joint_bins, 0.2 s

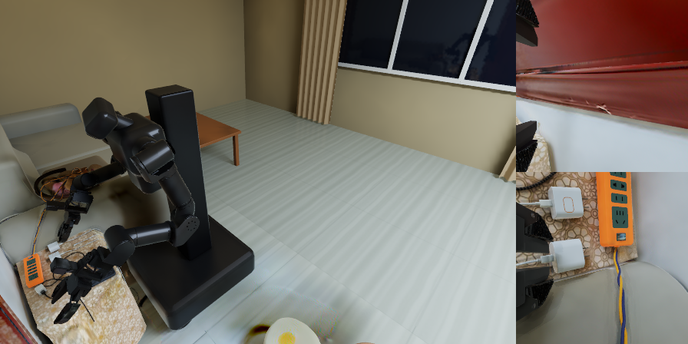R joints 20 -26 1 -122 -51 51 -39, 366 -300 49, 59 -14 -79, -16 -99 6, 17. L joints 9 11 1 -124 10 55 -3, 485 231 140, 80 -11 -59, -13 -99 0, 82. Camera 359 1141 1065, -60 -61 -52, -72 70 0

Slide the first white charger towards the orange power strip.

128 128 132 135 135 119 134 56 128 128 128 128 128 128 128 255
